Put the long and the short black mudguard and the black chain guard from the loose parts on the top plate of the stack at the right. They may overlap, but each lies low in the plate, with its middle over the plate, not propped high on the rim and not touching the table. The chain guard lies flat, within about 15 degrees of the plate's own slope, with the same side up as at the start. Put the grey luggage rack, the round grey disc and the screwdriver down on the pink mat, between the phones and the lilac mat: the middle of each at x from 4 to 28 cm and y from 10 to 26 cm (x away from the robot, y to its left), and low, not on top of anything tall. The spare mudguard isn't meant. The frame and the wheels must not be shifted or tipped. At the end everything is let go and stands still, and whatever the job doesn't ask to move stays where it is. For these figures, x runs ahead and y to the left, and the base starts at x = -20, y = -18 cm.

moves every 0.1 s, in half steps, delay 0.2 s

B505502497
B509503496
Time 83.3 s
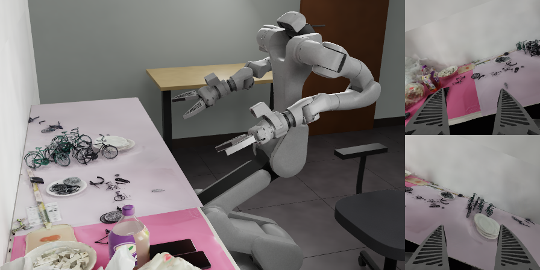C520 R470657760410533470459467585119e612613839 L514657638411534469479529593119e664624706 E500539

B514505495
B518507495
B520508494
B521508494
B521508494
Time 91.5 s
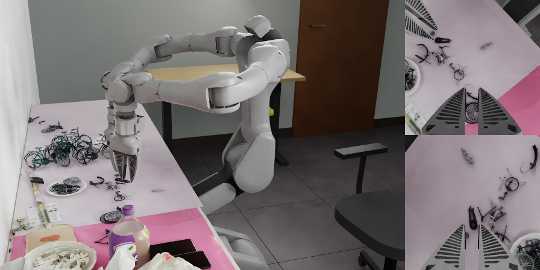C520 R418695684500600493442495419029e456600765 L434680631495599516592511463027e511578576 E500539

R496502499506486501500e488454479 L510500494498512498500e492468506
R486486491503488503500 L497490493498512502500
R490492491503488503500 L501494494498512500500
R497500497504492501500 L505500495498508500500
Re494472490 L503502495e495478505
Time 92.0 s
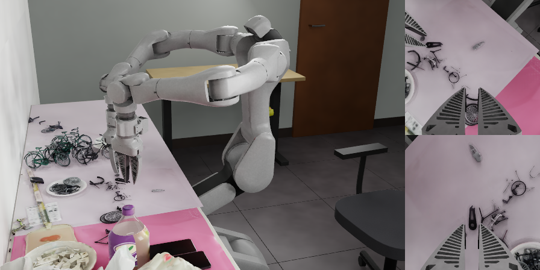C520 R418696683500600498453499412029e454595760 L437681630499599516587509452027e510573577 E500539

R498496502e495472495 L501500494e495478505
R491486496 L490486498
R495492497 L494494499
R498496498
R498496498 L503502497
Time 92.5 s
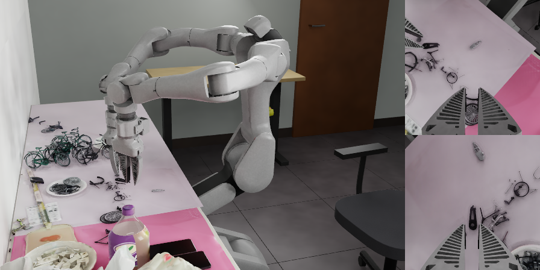C520 R418697684500600500455500411029e453592758 L438681630499599515586508450027e510571578 E500539

R498496498
hold
hold
hold
hold
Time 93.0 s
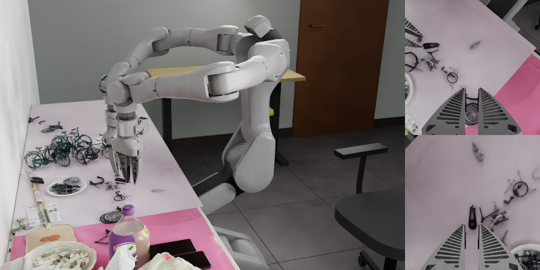C520 R417696683500600500455500411029e453592758 L438681629499599515586508449027e510570578 E500539

hold
R510520494
R517540488
R517548496
R511542505e500498492
R502530509e497486493
R494510501
R496506501
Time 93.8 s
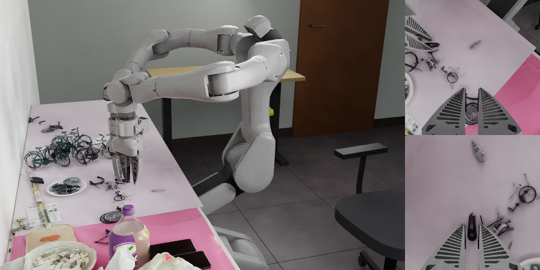C520 R420704682501600499455500411029e453593756 L438681629499599515586508449027e510570578 E500539

R499508504
R501508506e498484498
R501508506e497480497
R499504506500498500495
R501504506500498500495
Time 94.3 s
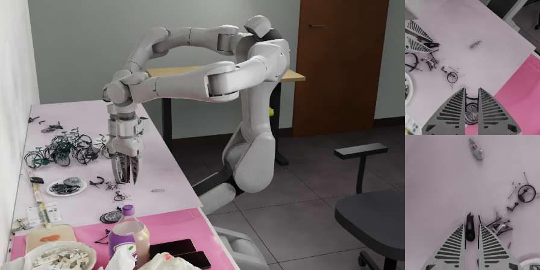C520 R420705681500600499455499411029e453591755 L438681629499599515586508449027e510570578 E500539

R500506508502500500490
R503504507502500498490
R503504505500500498490
R501504504500500500492
R502504502500500500493
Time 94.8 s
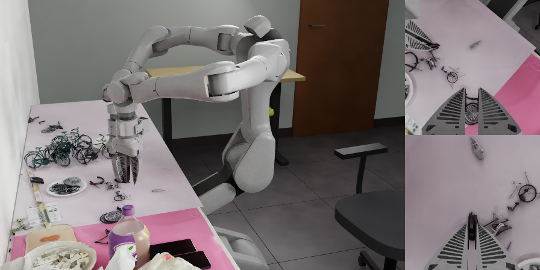C520 R419705681500600499455499410016e453590754 L438681629499599515586508449027e510570578 E500539

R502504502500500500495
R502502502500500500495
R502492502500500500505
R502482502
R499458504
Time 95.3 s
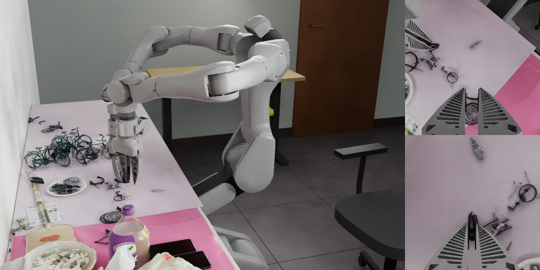C520 R419705681500600499455499411014e453590755 L438681629499599515586508449027e510570578 E500539

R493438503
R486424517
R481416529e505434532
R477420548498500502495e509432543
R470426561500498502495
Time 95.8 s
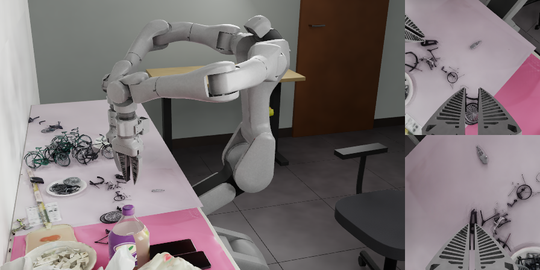C520 R420694686501600500455500411008e453583759 L438681629499599515586508449027e510570578 E500539

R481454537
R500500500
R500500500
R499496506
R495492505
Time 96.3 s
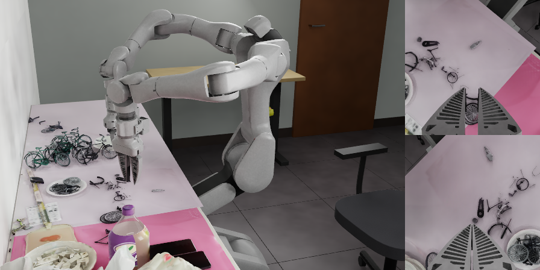C520 R417685694500600500456500410000e455575766 L438681629499599515586508449027e510570578 E500539

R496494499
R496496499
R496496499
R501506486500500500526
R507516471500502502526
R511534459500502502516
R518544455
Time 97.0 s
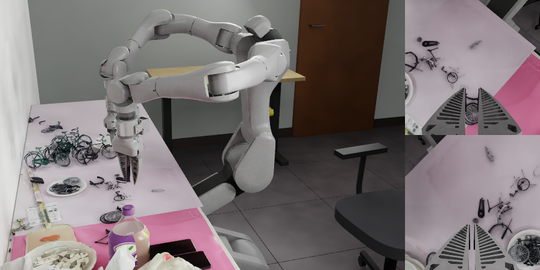C520 R417685693500600500456500410016e454575765 L438681629499599515586508449027e510570578 E500539

R514530466e493500468
R508528475498502500500e496498472
R500528482
R502530482
R506524491
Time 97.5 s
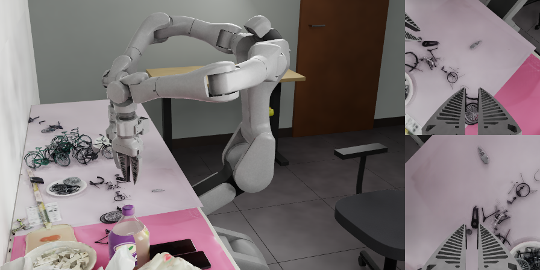C520 R420693687500600500455500411025e453577759 L438681629499599515586508449027e510570578 E500539

R503522495
R501522496
R501522496
R501518496
R500516498
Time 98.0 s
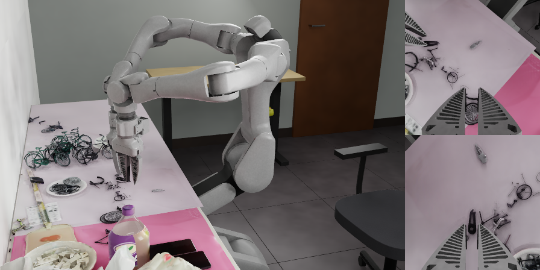C520 R420698684500600499455499411025e453580756 L438681629499599515586508449027e510570578 E500539

R500512500
R498512500e498496491
R498514500e498498489
R497508495
R499504496
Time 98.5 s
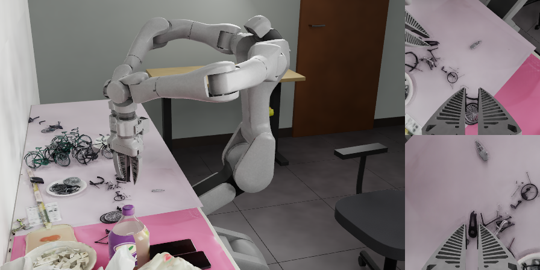C520 R421702684500600500454500411025e452581755 L438681629499599515586508449027e510570578 E500539

R500504498
R500504498
R502504498
R502504498
R502504498
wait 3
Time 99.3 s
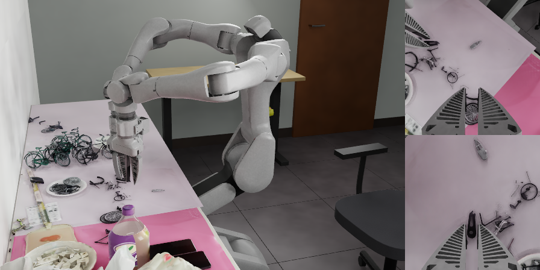C520 R420702684499600499454499411025e452581754 L438681629499599515586508449027e510570578 E500539

hold
R502504500
R502508500
R504508501500502498500
R502510500
R500510500
R500508500
R500504500
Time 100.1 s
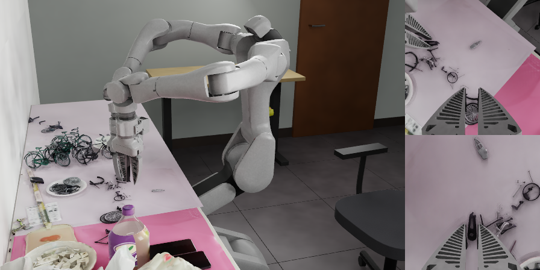C520 R421704684500600499454500411025e452582754 L438681629499599515586508449027e510570578 E500539

hold
R500502500
R500502500500500500495
R498502500500500500495
R498502500500500500495
R500500500500500500490
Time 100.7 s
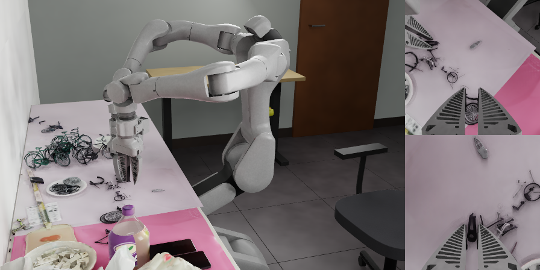C520 R421705684500600499454500411022e452583754 L438681629499599515586508449027e510570578 E500539

R500500500500500500495
R500500500500500500491
R500500500500500500495
R500500500500500500495
R500500500500500500495
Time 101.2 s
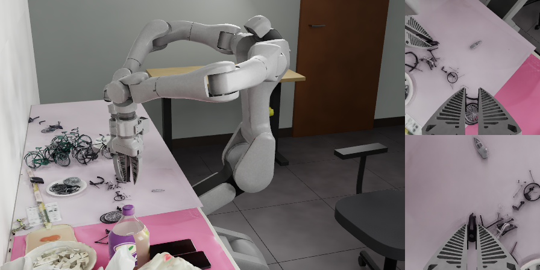C520 R421705684501600499454500411018e452583753 L438681629499599515586508449027e510570578 E500539

R500500500500500500505
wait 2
R500490500
R500482500502498502500
R500456502
R493436503
R486422517
R483414531
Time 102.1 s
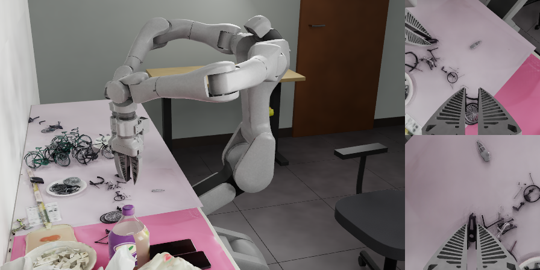C520 R422701685500600501454501411018e453580755 L438681629499599515586508449027e510570578 E500539

R481420549
R478430563
R482458541
R489478512
R498492502
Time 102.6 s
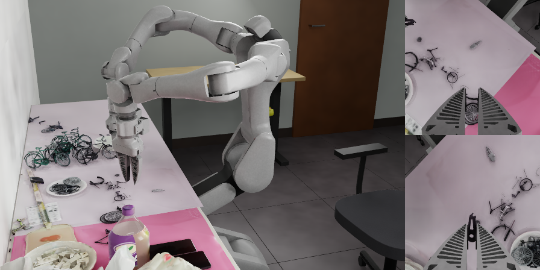C520 R418685695500600500454500411018e455570765 L438681629499599515586508449027e510570578 E500539

R498494502
R498496500
R498496500
R498496502
hold
hold
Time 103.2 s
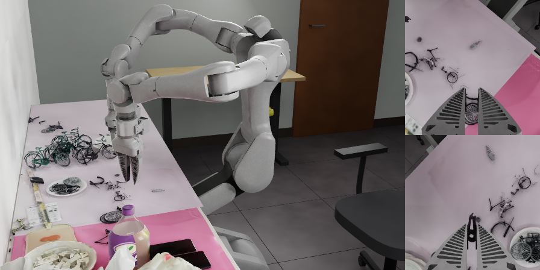C520 R417684696500600500454500411018e455569766 L438681629499599515586508449027e510570578 E500539

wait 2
R504500517500498498500 L495500515500498502500
R509500535502496498500 L489500530501496504500
R508498553504498499500 L484500545501494504500
R507494561 L482500553499492506500e472476524
R502494564 L482502562499494506500e466472531
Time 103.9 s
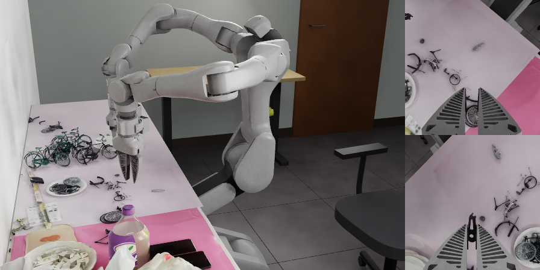C520 R418684700500600501456501410018e456569768 L437681632498599515586509450027e509570578 E500539

R500494564e521480544 L474492560498496508500
R498494561498504500500e523480542 L477496558497496505500
R493488560 L482502560
R491492559496504501500 L482502562498498502500
R490496561496506501500 L480506559496496501500e457482552
